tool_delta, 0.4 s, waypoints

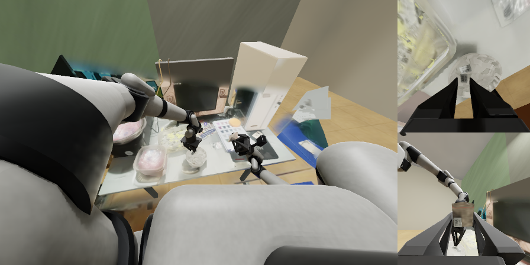R 175 415 362, -76 -65 9, 20 -10 98, 41. L -34 552 386, 7 100 -5, 89 -8 -45, 24. Base. Camera 620, 0 72 69, 100 0 0

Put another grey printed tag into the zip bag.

R502502501499500499495 L501499508500500500499 B500500500
